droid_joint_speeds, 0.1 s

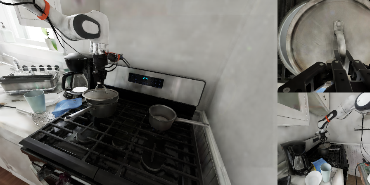R joints -10 14 -6 -104 -6 113 -120, 566 -188 214, -12 -8 -99, -95 -29 14, 12. Camera 123 -601 480, 83 34 -44, 42 -90 11

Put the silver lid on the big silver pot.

[0.01, 0.08, 0.02, 0.02, 0.00, 0.07, 0.03, 1.00]
